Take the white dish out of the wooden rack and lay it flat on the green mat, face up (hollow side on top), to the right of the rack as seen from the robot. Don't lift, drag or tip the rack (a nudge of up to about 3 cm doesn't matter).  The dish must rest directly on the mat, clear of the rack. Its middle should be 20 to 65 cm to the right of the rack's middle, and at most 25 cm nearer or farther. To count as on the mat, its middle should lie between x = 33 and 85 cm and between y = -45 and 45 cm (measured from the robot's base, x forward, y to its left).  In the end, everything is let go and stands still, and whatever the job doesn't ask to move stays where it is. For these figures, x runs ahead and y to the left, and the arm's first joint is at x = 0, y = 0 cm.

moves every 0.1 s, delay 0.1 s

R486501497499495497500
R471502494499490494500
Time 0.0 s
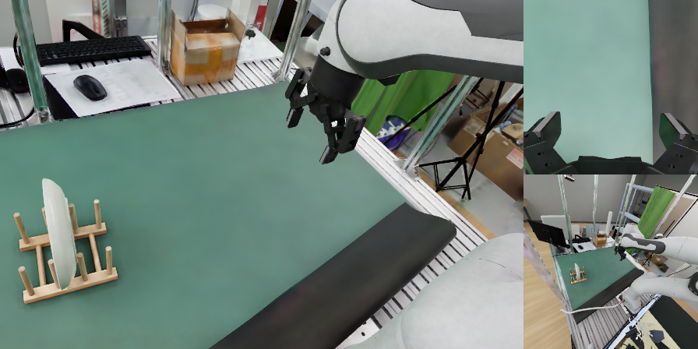C544 R543596370498600500556501417085e612514272

R462503493498486492500
R455504492497484490500
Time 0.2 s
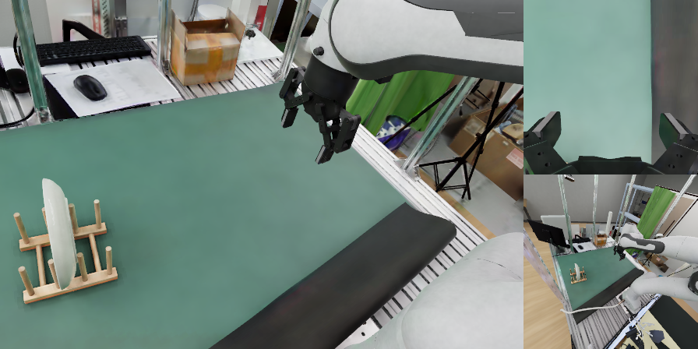C544 R539596369500600501560501420085e611513274

R453505492496483489500
R457505494495484489500
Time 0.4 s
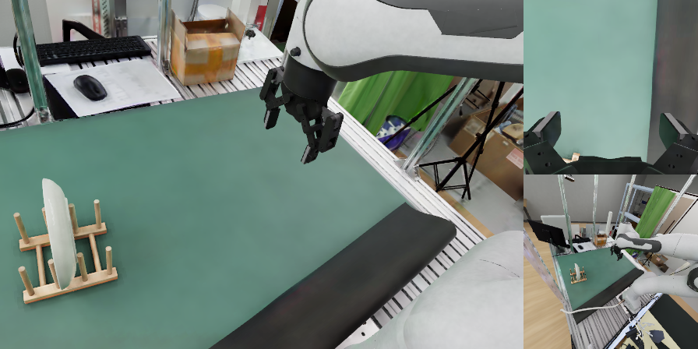C544 R532596368503600501566498425085e608511278

R457505494495483488500
R457505495495482488500
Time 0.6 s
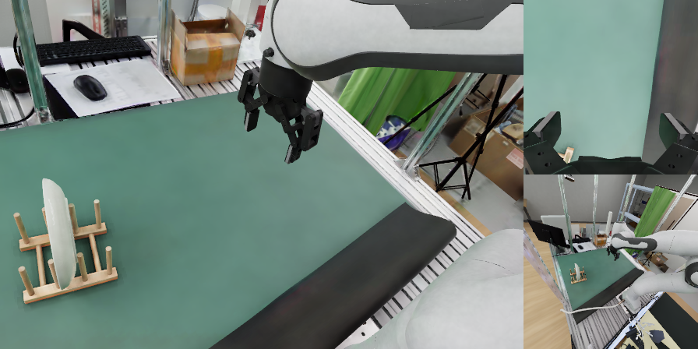C544 R524597366509600500573494432085e603508284

R459504495496483488500
R458504494496483488500
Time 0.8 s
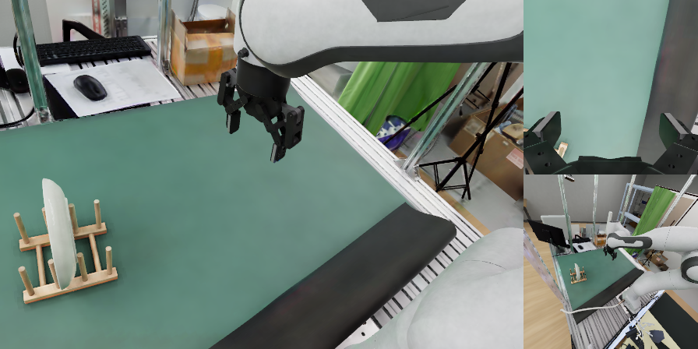C544 R519598365512599500577490436085e599507288

R456504494496483487500
R459504495496483488500
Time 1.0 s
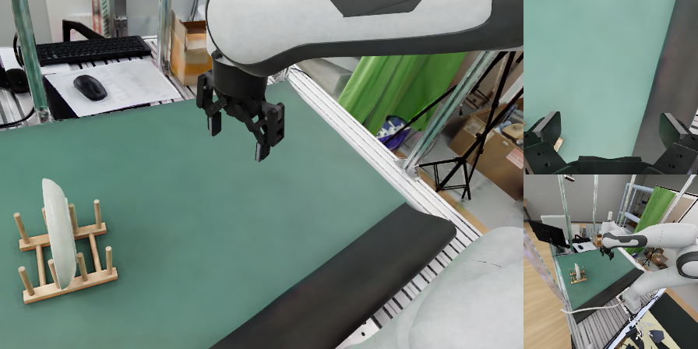C544 R513598364517599500581486443085e594506292

R457504495496483487500
R455505495496483487500
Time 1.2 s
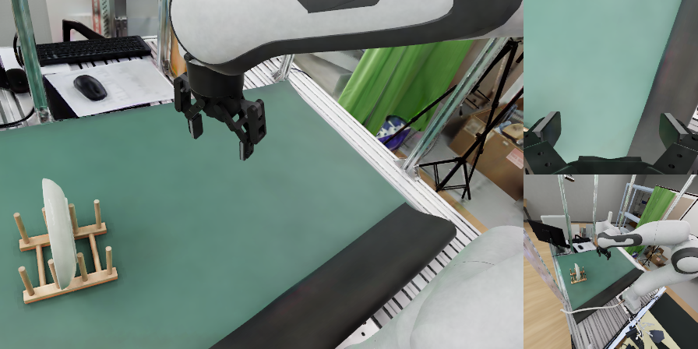C544 R505599362523597501585481452085e588505298

R457505496496484488500
R455505495496483488500
